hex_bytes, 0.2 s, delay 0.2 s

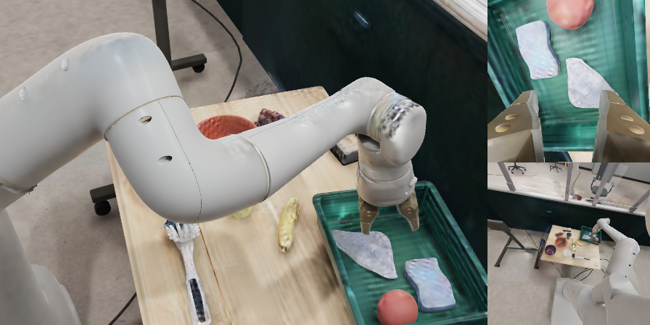R 265 827 730, 22 97 8, -97 22 9, 68. Camera 971, 0 68 73, 100 0 0

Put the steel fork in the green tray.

736A6A7C5760830A18A51
